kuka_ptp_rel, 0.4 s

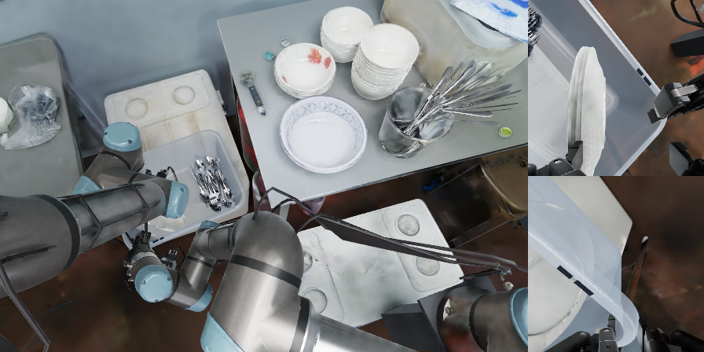R joints 141 -5 68 -192 -104 -9, 471 303 -272, 57 33 -75, -73 62 -29, 25. L joints 57 -39 100 -136 -82 -86, 551 245 -181, -14 26 -96, -77 58 27, 88. Camera 148 -4 756, 37 -13 -92, -32 -95 0

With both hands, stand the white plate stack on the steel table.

R: GRIP(0.5)
L: PTP_REL {A1 0.11, A2 -0.47, A3 0.74, A4 -0.35, A5 -0.18, A6 0.04}
L: GRIP(87.5)
